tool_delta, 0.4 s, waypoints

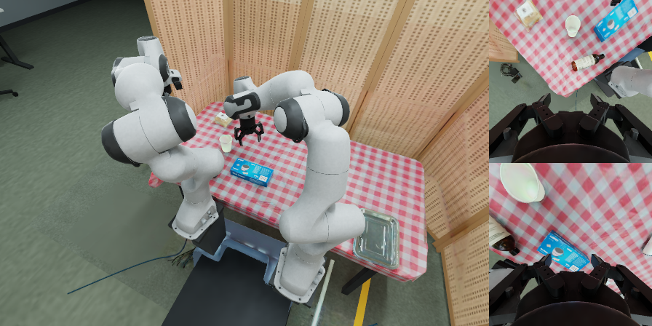R 28 869 888, 12 97 -20, 96 -7 27, 85. L -347 691 897, 0 100 -1, 42 -1 -91, 85. Camera 1030, 0 76 65, 100 0 0

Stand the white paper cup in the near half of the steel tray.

R597433519490497434500 L500501499500500500500
